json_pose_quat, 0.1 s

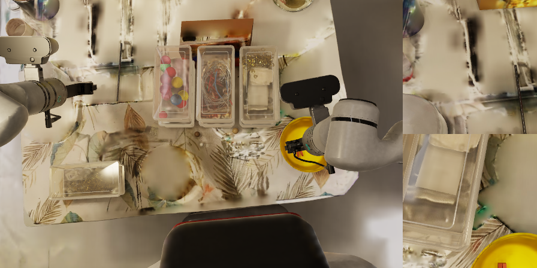R 234 -173 61, 7 1 -100, 9 -100 -1, 23. L 420 295 103, 37 -6 -93, -15 -99 0, 19. Camera 147 -17 866, 17 7 -98, -10 -99 -9
{"right": {"position": [0.234, -0.173, 0.061], "rotation": [0.004, -0.998, -0.043, -0.035], "gripper": 0.023}, "left": {"position": [0.420, 0.295, 0.103], "rotation": [0.015, 0.979, -0.074, 0.192], "gripper": 0.019}}

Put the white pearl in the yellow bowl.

{"right": {"position": [0.233, -0.140, 0.085], "rotation": [0.001, -0.997, -0.062, -0.035], "gripper": 0.024}, "left": {"rotation": [0.015, 0.978, -0.074, 0.192], "gripper": 0.020}}
